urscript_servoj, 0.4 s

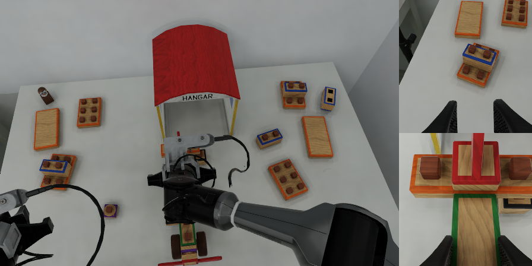R joints 58 116 -83 -43 50 84, 332 44 93, 59 -1 -80, 0 -100 1, 31. L joints 15 37 -28 -8 32 8, 220 343 218, 76 19 -62, 24 -97 0, 27. Camera 31 36 772, 50 -6 -86, -11 -99 0
servoj([1.0064, 2.0227, -1.4534, -0.7517, 0.8748, 1.4588]) # right
rq_move(170) # right
servoj([0.2655, 0.6392, -0.4815, -0.1320, 0.5536, 0.1407]) # left
rq_move(182) # left

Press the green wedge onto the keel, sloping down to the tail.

servoj([0.9937, 1.9972, -1.4144, -0.7647, 0.8597, 1.4662]) # right
rq_move(255) # right
rq_move(178) # left
